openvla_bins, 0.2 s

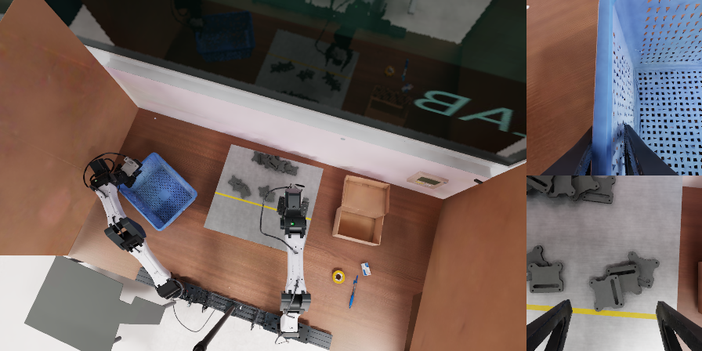R 122 111 1267, 11 -21 97, 98 20 -7, 71. L -590 -23 1453, 34 -29 89, 73 68 -6, 20. Camera 1475, -1 -27 -96

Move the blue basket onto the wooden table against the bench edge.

128 128 128 128 128 128 191 125 131 115 127 130 122 0
